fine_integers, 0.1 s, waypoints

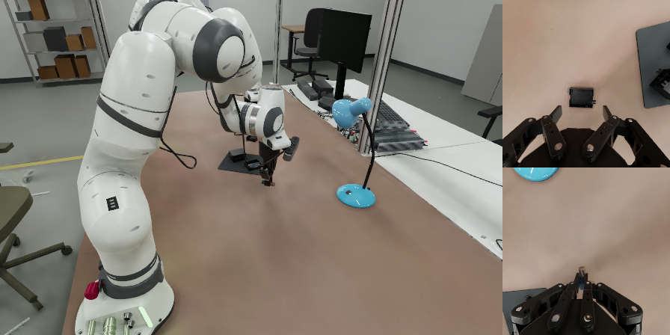R 449 -173 64, 0 0 -100, -62 -79 -1, 13. L 527 307 57, 0 0 -100, -70 -71 0, 88. Camera 125 -1041 694, 24 82 -53, 96 -28 0
44904,-17348,6408,-29647,10219,-35,1326,52668,30699,5741,-29020,11920,10,8781

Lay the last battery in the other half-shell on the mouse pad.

44088,-5182,6385,-31218,3309,38,0,53218,31130,5343,-28793,12443,1,8805
